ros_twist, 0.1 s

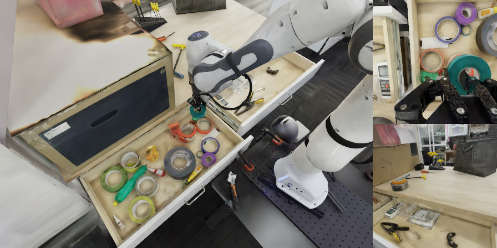R 446 130 76, -14 -1 -99, 3 100 -2, 25. Camera 72 540 800, 41 -35 -84, -65 -76 0

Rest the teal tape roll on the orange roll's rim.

twist: {linear: {x: 0.075, y: -0.114, z: 0.032}, angular: {x: 0.00, y: 0.00, z: 0.00}}
gripper: {position: 0.000}
